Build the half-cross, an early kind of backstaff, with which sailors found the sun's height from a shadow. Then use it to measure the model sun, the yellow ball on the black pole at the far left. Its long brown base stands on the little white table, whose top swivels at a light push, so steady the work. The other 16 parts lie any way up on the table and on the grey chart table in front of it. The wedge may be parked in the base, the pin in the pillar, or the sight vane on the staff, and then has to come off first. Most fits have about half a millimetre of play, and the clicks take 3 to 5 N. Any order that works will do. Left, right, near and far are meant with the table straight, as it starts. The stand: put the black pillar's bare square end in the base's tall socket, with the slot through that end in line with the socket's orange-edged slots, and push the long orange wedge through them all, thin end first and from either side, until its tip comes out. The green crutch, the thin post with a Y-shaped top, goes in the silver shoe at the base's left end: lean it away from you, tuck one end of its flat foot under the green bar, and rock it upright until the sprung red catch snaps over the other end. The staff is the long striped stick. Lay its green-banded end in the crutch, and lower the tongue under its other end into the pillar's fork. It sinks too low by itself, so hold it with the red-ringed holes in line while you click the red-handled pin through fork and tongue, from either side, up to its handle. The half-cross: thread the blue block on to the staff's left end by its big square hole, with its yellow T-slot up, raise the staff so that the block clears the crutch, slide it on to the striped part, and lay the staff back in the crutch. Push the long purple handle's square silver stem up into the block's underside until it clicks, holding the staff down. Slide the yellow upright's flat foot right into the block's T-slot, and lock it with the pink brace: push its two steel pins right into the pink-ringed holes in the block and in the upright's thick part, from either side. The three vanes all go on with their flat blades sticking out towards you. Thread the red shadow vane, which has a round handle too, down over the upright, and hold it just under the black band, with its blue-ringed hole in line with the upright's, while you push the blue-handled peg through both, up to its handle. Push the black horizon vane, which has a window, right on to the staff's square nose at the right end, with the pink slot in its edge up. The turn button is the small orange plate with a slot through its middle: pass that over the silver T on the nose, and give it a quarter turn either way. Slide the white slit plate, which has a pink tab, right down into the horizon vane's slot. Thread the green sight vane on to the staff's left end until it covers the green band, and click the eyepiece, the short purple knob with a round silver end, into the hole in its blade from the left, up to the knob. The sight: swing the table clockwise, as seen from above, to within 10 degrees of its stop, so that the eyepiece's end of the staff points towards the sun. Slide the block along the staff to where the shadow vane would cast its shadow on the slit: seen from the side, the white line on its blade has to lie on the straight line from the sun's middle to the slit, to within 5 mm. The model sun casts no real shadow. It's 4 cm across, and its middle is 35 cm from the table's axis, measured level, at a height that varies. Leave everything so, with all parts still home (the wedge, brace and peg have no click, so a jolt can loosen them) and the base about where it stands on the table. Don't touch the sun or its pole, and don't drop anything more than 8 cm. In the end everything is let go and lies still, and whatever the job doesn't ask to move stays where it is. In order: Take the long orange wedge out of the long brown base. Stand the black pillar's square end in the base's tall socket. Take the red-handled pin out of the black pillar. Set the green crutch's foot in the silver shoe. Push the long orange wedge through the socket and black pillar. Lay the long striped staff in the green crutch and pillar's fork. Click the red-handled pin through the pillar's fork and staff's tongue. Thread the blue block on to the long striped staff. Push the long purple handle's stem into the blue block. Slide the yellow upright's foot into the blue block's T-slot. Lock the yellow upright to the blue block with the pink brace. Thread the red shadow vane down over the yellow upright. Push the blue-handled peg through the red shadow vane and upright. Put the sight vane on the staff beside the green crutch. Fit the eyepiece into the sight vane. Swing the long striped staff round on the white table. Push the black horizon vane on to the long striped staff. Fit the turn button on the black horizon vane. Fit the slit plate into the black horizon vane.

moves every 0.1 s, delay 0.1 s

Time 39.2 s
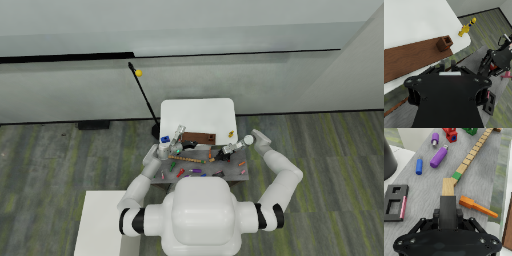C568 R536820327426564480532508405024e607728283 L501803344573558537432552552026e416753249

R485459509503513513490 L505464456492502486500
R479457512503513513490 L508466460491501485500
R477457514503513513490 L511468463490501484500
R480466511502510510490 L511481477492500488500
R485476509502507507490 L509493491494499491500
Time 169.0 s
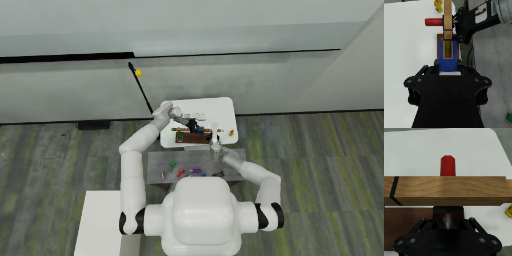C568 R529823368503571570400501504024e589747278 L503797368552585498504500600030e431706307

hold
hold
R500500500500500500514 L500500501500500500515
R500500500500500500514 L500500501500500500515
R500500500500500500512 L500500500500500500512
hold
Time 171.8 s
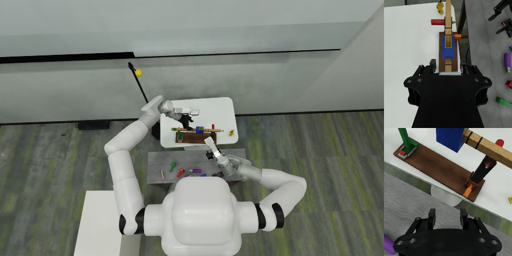C568 R523804332479582553413510451037e612733271 L493781369553585498504500600044e420696305

R499499494499497499500
R499499493499497499500
R500499496
R501500498
hold
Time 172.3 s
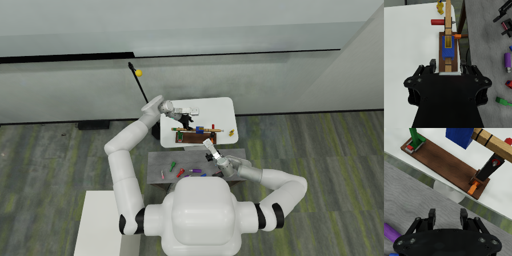C568 R522804329478583552415510448037e612732271 L493781369553585498504500600044e420696305

hold
hold
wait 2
R496500486498492498500
R491500472496484496500
R489502467495482495500
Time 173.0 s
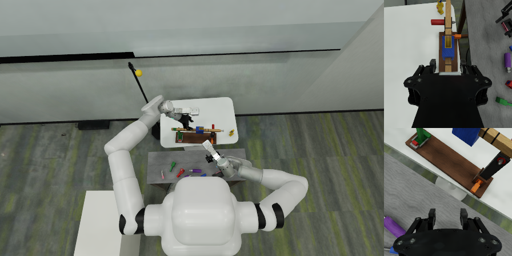C568 R521804323475585546422511438037e613731272 L493781369553585498504500600044e420696305

R489504469495482495500
R488507472495482496500
R487509475495482496500
R487512479495482496500
R487515482496482496500
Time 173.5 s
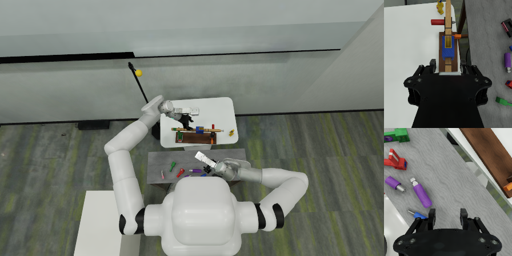C568 R515808308470591528448509415037e611729277 L493781369553585498504500600044e420696305

R488518487496482495500
R488521490495482495500
R488523498496482495500e477490534
R489525502496482495500e473487537
R490525509497484496500
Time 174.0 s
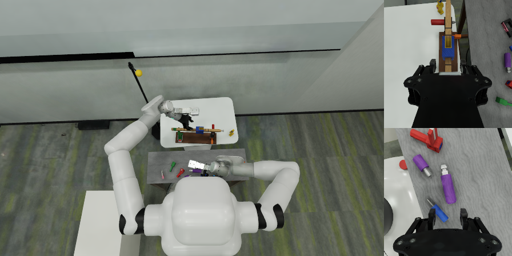C568 R510820302471595509479503402037e603727288 L493781369553585498504500600044e420696305

R492523512498487497500
R494520511499490497500
R495516507500494499500
R494513504
R496512500
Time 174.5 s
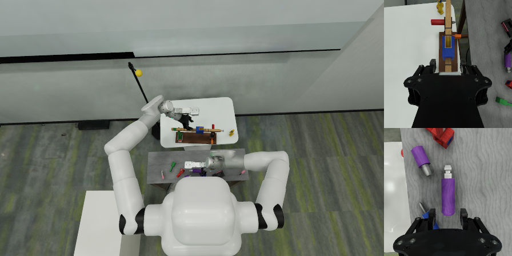C568 R507830306474596503494501400037e593725297 L493781369553585498504500600044e420696305

R496510499499499500500
R497509498
R497508500
R496508499
R496508498
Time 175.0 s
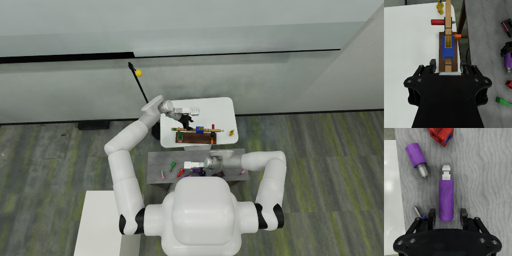C568 R506834306474597502495501400037e591726298 L493781369553585498504500600044e420696305

R497506498
R498503498500500500463
R498502498500500500463
R498501498500500500476
R499501498500500500479
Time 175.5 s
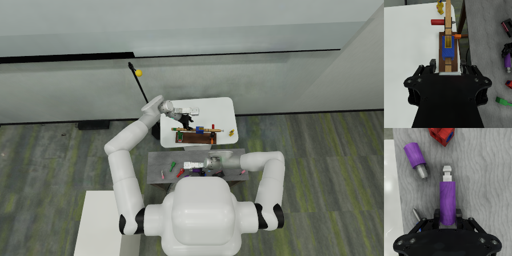C568 R506835306474597502495501400022e590727298 L493781369553585498504500600044e420696305

R499501498500500500479
R499501499499500500479
hold
hold
hold
hold
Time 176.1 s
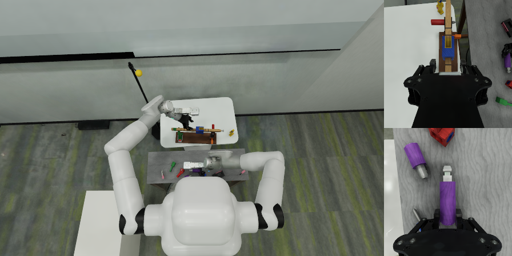C568 R506835306474597502495501400022e590726298 L493781369553585498504500600044e418696304

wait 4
R500487500501498500490 L500499500507503497500
R500474501502496501490 L500498499513506494500
R499469504506491503490 L498498495514508493500
R499471507509486504490 L498498491514508493500
R499470508509484504490 L497498489514507493500
R499467512510485503490 L496497487514507493500
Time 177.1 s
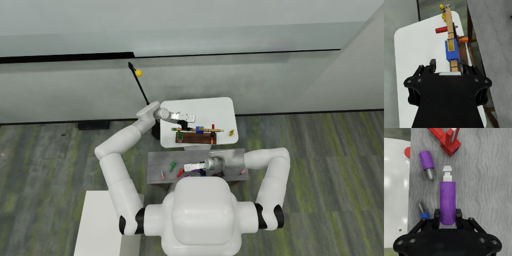C568 R506822306469595506514510401022e594718300 L493779368563577513515472595044e408696300

R499464515510485503490 L496495485514508493500
R498463515509485504490 L496495485513507493500
R499475513506491503490 L497498489508504495500
R499476514506492502490 L497498488507504496492
R498471514507488502490 L497495488511506495492
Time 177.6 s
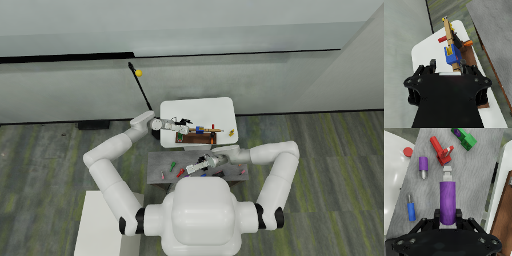C568 R505808312463592511534524409022e598704303 L492776363572566521521451584042e398696292

R498473514507490502490 L496497489509505496494
R499473516507491502490e509482497 L496496487508504495500
R498470515507488503490e510481495 L497493486510505494500
R497472515506491503490 L496496487508504496500
R498471517507491503490 L497496487508505496500
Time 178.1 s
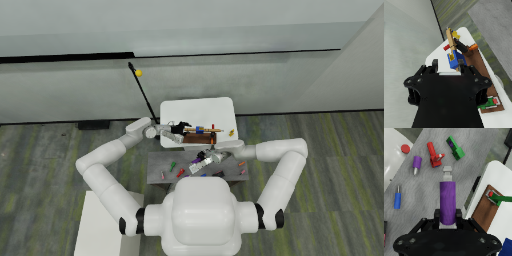C568 R504794319457589514549536420022e602695302 L490772357579556526523434572036e392697286

R497468517508488503490 L497493485511506494500e488508485
R499472517507490502490 L496496487509504495500e490508486
R499472517506490502490 L498493487509504495500
R499469518507488503490 L498489487511506494500
R499474518507491503490 L498492489508504495500
